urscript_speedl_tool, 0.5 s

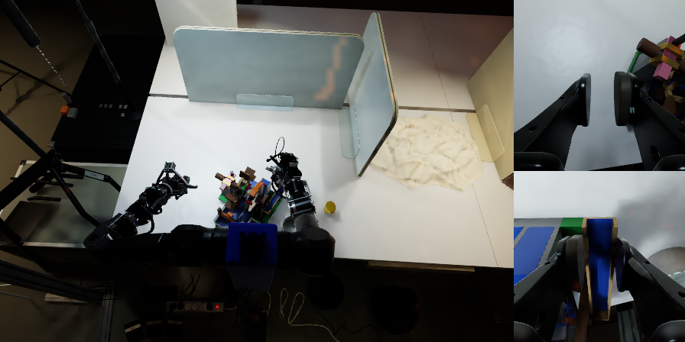R 120 1197 577, -4 100 -7, 84 -1 -54, 27. L -264 1039 530, 21 72 66, 98 -17 -13, 21. Camera 1278, 1 88 48, 100 -1 0

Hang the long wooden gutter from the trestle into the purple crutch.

speedl(in_tool([0.002, -0.003, -0.005, 0.01, 0.01, 0.00]), a=5) # right
rq_move(127) # right
speedl(in_tool([0.000, 0.000, 0.000, 0.00, 0.00, 0.00]), a=5) # left
rq_move(190) # left
